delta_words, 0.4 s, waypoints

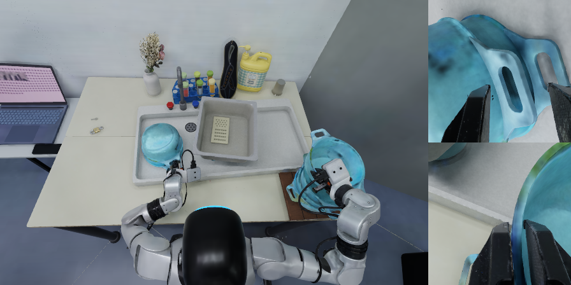R 346 592 257, -24 59 77, 88 -21 43, 7. L -107 788 355, -6 69 72, 7 73 -68, 35. Camera 868, 5 86 51, 100 -5 0

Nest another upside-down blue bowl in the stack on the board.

R right 17 down 6 near 8 cw 2 tipright 1 close 7 L left 4 away 2 ccw 1 open 1
